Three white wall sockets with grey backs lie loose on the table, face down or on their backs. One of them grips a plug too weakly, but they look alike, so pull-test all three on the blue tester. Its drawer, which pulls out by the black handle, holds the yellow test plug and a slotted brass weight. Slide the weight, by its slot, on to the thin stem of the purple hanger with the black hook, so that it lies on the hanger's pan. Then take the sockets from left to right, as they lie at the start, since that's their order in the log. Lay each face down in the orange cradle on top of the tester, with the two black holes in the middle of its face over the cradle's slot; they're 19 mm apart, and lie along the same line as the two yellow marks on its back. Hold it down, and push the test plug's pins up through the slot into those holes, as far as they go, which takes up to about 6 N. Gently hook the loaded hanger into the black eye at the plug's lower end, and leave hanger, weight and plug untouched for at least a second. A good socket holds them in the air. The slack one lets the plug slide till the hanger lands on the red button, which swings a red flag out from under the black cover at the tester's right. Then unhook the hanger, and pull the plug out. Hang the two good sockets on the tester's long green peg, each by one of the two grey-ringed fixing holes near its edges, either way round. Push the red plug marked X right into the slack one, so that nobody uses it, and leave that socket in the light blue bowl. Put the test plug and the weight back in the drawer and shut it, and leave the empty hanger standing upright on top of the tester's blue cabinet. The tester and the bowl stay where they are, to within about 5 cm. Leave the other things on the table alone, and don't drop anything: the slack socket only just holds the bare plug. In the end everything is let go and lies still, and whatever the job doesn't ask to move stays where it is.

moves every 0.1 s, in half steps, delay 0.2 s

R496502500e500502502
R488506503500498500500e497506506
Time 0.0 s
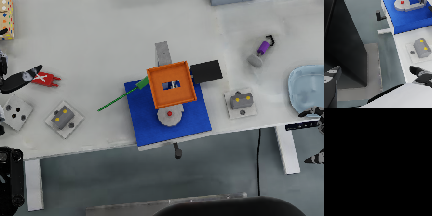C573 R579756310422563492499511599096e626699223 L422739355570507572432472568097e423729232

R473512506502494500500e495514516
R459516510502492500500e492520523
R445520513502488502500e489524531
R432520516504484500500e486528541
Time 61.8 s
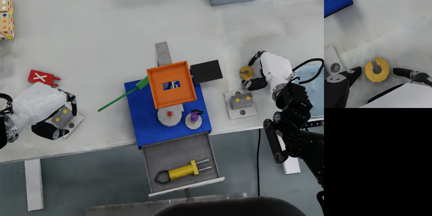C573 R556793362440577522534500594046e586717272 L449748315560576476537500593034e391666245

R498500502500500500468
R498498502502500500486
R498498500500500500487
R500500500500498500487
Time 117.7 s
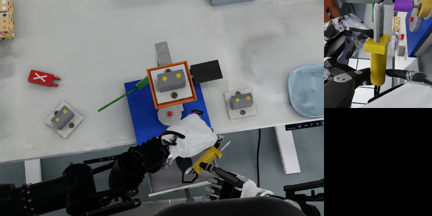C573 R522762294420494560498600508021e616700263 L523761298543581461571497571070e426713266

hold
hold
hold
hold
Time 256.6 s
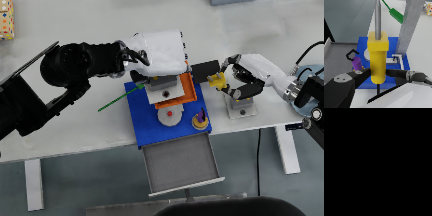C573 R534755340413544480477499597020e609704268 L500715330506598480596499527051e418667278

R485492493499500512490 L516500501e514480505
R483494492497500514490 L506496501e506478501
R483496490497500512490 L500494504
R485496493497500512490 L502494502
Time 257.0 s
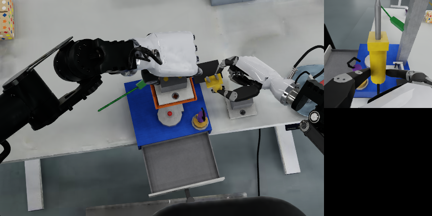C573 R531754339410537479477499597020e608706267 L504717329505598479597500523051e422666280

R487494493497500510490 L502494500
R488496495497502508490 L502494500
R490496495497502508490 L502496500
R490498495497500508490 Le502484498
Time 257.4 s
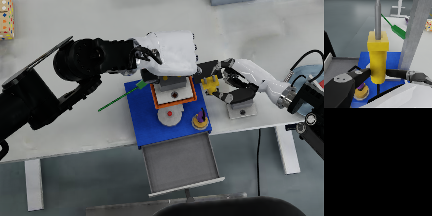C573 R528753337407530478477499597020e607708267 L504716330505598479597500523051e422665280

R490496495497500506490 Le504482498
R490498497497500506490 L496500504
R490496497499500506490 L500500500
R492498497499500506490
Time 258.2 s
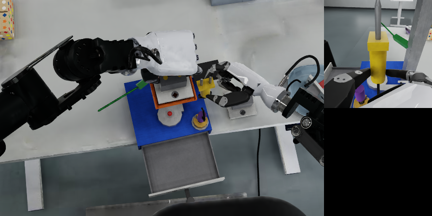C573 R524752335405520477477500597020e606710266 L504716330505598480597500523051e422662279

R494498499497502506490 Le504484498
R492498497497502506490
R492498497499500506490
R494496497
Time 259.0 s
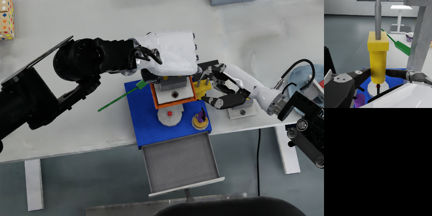C573 R522751334404514477476500597020e605712265 L504716330505598480597500523051e422661279

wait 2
R490506501498502500490 L500502502
R478510502 L498506502
R470512499496502500490 L498510502498500500490
R470512499 L498512500
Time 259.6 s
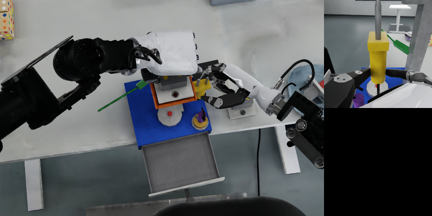C573 R521751334404515478478500597020e604712265 L504716330505598480597500523051e422661279

R470508499496502500490 L500512500
R472508502 L500510500
R482504500 L500508500
R484498497 L498506500e504490500
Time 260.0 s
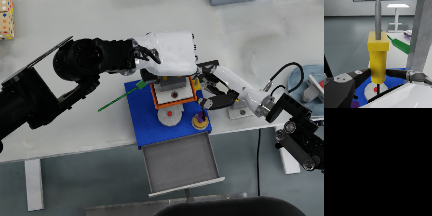C573 R515754334403514480480504598020e601714266 L504718330505598479597500523051e422661279

R484496495 L498508500e504490500
R481494490 L498506500
R483496490502498500490 L500504498
R483498490 L498506498
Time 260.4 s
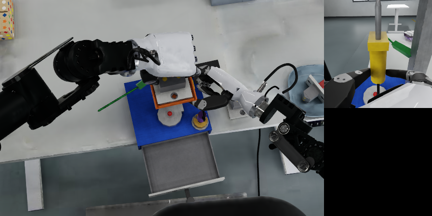C573 R512754334403514480480503598020e600715266 L504719330505598479597500523051e423660279

R485498491 L498506498
R487498491502500500490 L498508498
R489500493 L498508498
R491500493 L498510496
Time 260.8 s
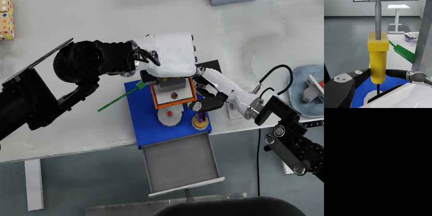C573 R510753332403514480480502598020e599715266 L504719330506598479597499523051e422660279

R491500493 L496510496
R491500493 L496512496
R489500493 L496512496e504492500
R489498493 L496512496e506490501
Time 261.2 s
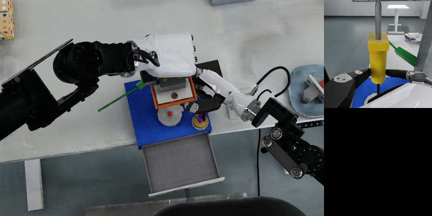C573 R508752331403514480480502598020e599716266 L504719330506598480597499523051e422660279

R491498493502500500490 L496514496
R491500493 L497516494
R489500493 L495516494
R489500493 L495516494
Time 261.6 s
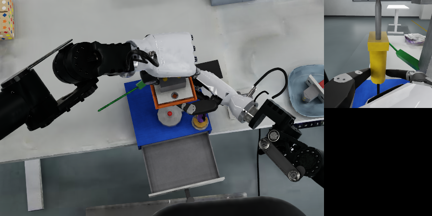C573 R507752331403514480480501598020e599716266 L504719330507598480597498523051e422659279

R490500495 L495518494
R494500495 L495518494
R496500498 L495518494
L495518494
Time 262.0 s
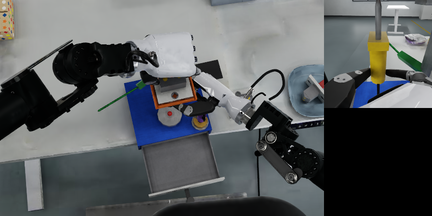C573 R505752330403514480480501598020e598717266 L504719330507598480597498523051e422659279

L495518494
L495518494
L495518494
L495518494
L495518494
L495518494
L495518494
L495518494
L495518494496500504490
L495518494
R502494500 L495518494
R504490502 L495516494
R504484504 L495516494
R502480504 L495518494
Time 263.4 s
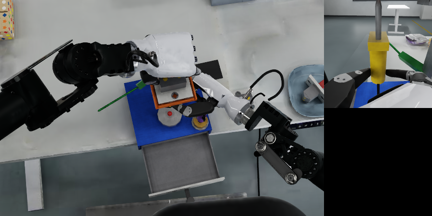C573 R505751330403515480480501598020e599716266 L504719330507598480597498523051e422659279

R500476502 L495518494
R500474504 L495516494
R500468504 L495516494
R498462504 L495518494
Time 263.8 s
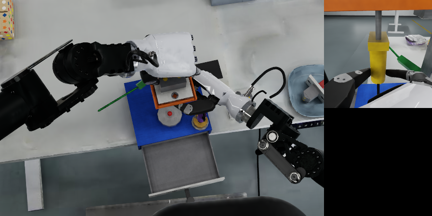C573 R505748330403515480480502598020e600715266 L504719330507598480597498523051e422659279

R500470504 L495518492
R500470502 L495516492
R502468502 L495516492
R500470502 L495518492
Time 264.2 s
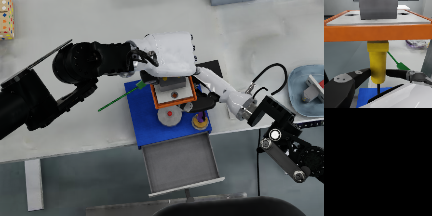C573 R505744330403515480480502598020e601714267 L504719330507598480597498523051e422659279

R500484502 L495518492
R500490502 L495516492
R500490502 L495516492
R500490502 L495518492
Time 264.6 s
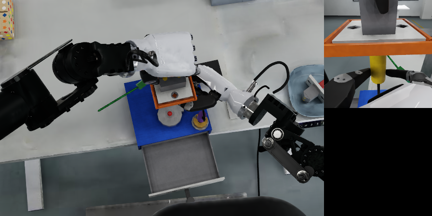C573 R505741330403515480480502598020e602712267 L504719330507598480597498523051e422659279

R500490502 L495518492
R500492502 L495516492
R500492502 L495516492
R500494502 L495518492
R500494502 L495518492
R500494502 L495516492
R500494502 L495516492
R500494502 L495516492
R500494502 L495516492
R500494502 L495516492
R498494502 L495518492
R498496502 L495518492
R500496502 L495516492
R500496502 L495516492
R500496502 L495516492
R500496502 L495516492
R500496502502498500523 L495516492
R500496502502498500523 L495516492
R498498500502500500514 L495516492
R503536490495500494500 L495516492
R503526492494500495500 L495516492
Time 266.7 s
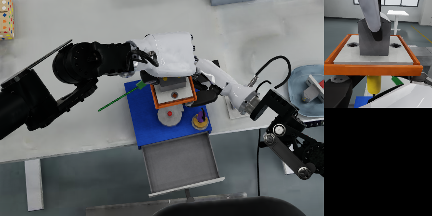C573 R505737331403513480480498598033e602712267 L504719330507598480597498523051e422659279

R503516494 L495516492
R500510496 L495516492
R512510499 L495516492
R524510504 L495516492
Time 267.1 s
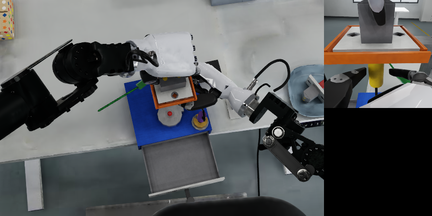C573 R505739330403514480480500598033e603712267 L504719330507598480597498523051e422659279

R532510507 L495516492
R529508509 L495516492
R528512504 L495516492
R526514502 L495516492
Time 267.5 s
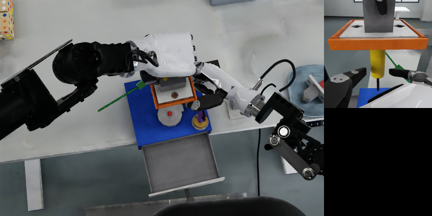C573 R509741331403514479479500598033e604712266 L504719330507598480597498523051e422659279

R528518500 L495516492
R528518500502502500500 L495516492
R528520500 L495516492
R528520500 L495516492
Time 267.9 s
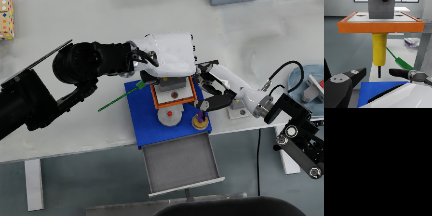C573 R514744331403514479479499598033e606712264 L504719330507598480597498523051e422659279

R528518498 L495516492
R526518496500502498500 L495516492
R526518496 L495516492
R528518496502502498500 L495516492
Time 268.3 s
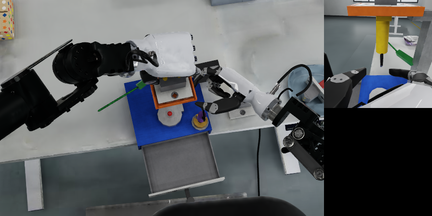C573 R519747331403514480480499598033e607712263 L504719330507598480597498523051e422659279

R528520496 L495516492
R528520496500500496500 L495516492
R526518496 L495516492
R522520496 L495516492
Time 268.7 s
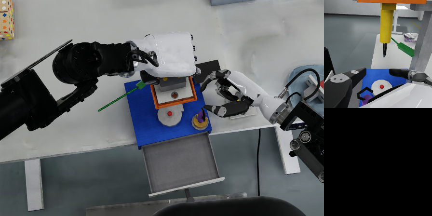C573 R524750330403516481480498598033e609712261 L504719330507598480597498523051e422659279

R518526496500502496500 L495516492
R517528493 L495516492
R515526493500502496500 L495516492
R514526495 L495516492
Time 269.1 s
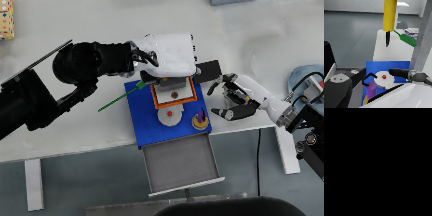C573 R528754329403517481480498598033e610712260 L504719330507598480597498523051e422659279

R514522495500502496500 L495516492
R514522495 L495516492
R508514497 L495516492
R502516498500502498500 L495516494
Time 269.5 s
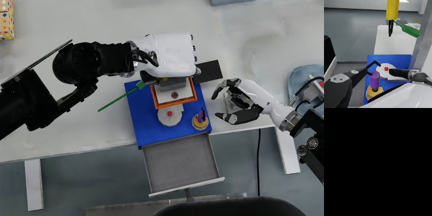C573 R531759328404520482481498598033e610713259 L504719330507598480597498523051e422659279

R498518498 L495516494
R498520496498502498500 L495516492
R496516498 L495516492
R496514498498502498500 L495516494
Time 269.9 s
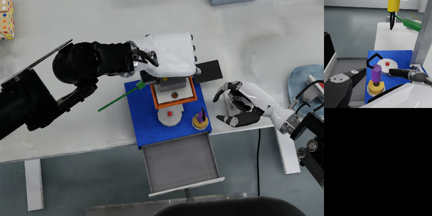C573 R531762327404521483482498598033e609714258 L504719330507598480597498523051e422659279

R498514498 L495516494
R498514498500502498500e493512491 L495516492
R498512500e493512491 L495516492
R496512498 L495516494
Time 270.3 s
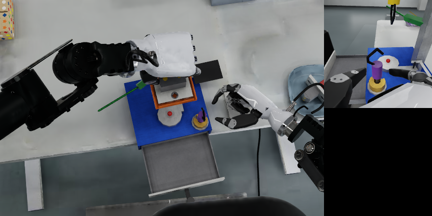C573 R531764327404523484483498599033e608715258 L504719330507598480597498523051e422659279

R498512498498502500500 L495516494
R498510498 L495516492
R500510500500502498500 L495516492
R498510500 L495516494
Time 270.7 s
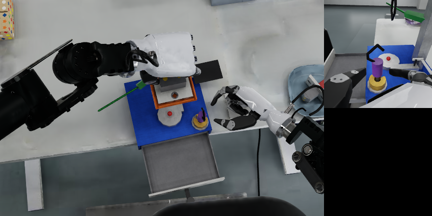C573 R531766327404523484484500599033e607716257 L504719330507598480597498523051e422659279

R498512498 L495516494
R498512498498502498500 L495516492
R498510498 L495516492
R498508498 L495516494
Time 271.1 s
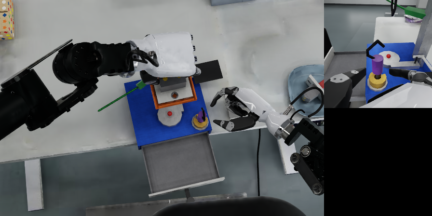C573 R531768326404524485485500599033e606717257 L504719330507598480597498523051e422659279

R498508500 L495516494
R500506500 L495516494
L495516494
L495516492
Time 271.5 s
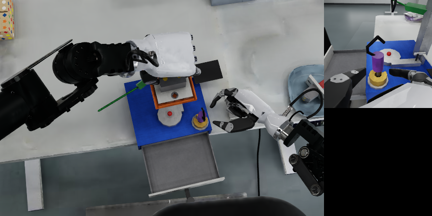C573 R530770326404524485485500599033e606718257 L504719330507598480597498523051e422659279

L495516492
L495516494
L495516494
L495516494
L495516494
L495516494
L495516494
L495516494
L495516494
L495516494
R488502499500510500500 L495516494
R476504496500518500500 L495516494
R475502492500514502500 L495516494
R476504494500514502500 L495516494
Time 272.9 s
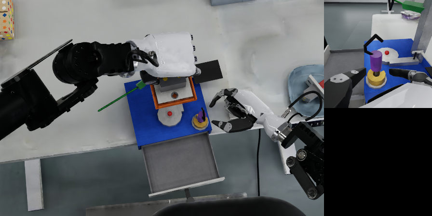C573 R528771326403525492492500600033e605719255 L504719330507598480597498523051e422659279

R474504496500518500500 L495516494
R474502494498514502500 L495516494
R486500495 L495516494
R496500498 L495516494
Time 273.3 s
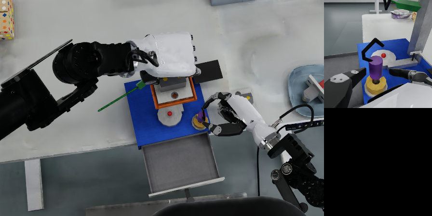C573 R524771325403525502503500600033e604722252 L504719330507598480597498523051e422659279

R500500500500500500470 L495516494
R500498500500500500470 L495516494
R498498500500500500489 L495516494
R498498500500500500491 L495516494
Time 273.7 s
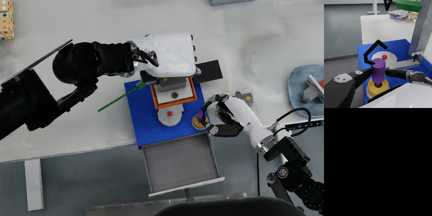C573 R523772325403524503503500600019e603722252 L504719330507598480597498523051e422659279

R500498502502500500491 L495516494
R500500502502500500491 L495516494
R496488500 L495516494
R494476499 L495516494
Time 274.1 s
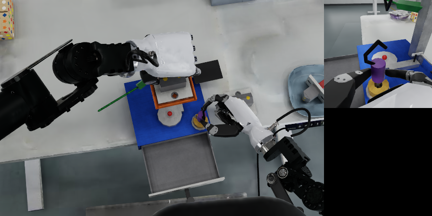C573 R523772325403524503503500600019e604722252 L504719330507598480597498523051e422659279

R494470499 L495516494
R496470502500500498490 L495516494
R496478502 L495516494
R488484501 L495516494
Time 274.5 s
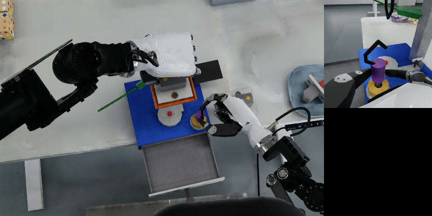C573 R522767324403525503503501600019e605721252 L504719330507598480597498523051e422659279

R480488498500502500490 L495516494
R472486498 L495516494
R472486498 L495516494
R474486498500500500490 L495516494
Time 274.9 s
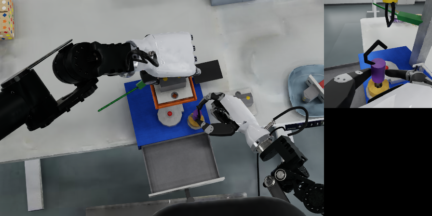C573 R520765324403525503504501600019e605721252 L504719330507598480597498523051e422659279

R476486498 L495516494
R480488498 L495516494
R482492500 L495516494
R482494502 L495516494
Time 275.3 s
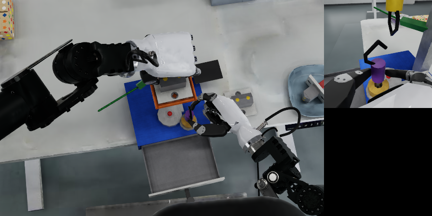C573 R515763323403526504504502600019e604721253 L504719330507598480597498523051e422659279

R482492504 L495516494
R484494505 L495516494
R486494503 L495516494
R488496503 L495516494
